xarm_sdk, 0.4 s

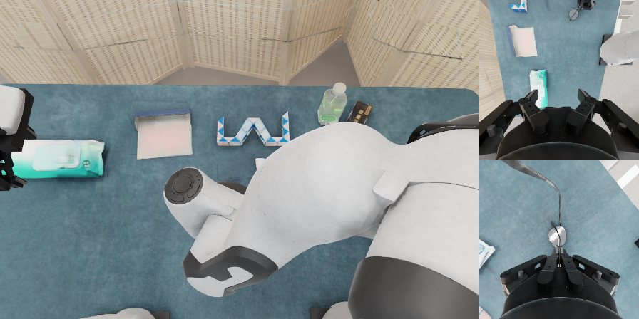R 216 44 39, -11 -13 -98, -72 70 -1, 2. L 324 382 323, 1 0 -100, -100 0 -1, 85. Camera 67 0 903, 39 -1 -92, -3 -100 0
right.set_servo_cartesian([215.9, 43.8, 38.9, -179.3, -10.2, -134.3])
right.set_gripper_position(15)
left.set_servo_cartesian([324.1, 382.0, 323.4, -179.5, 0.2, -89.8])
left.set_gripper_position(849)

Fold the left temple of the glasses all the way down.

right.set_servo_cartesian([212.9, 43.3, 75.1, -179.6, -10.1, -134.4])
right.set_gripper_position(2)
left.set_servo_cartesian([324.2, 382.1, 323.4, -179.5, 0.2, -89.8])
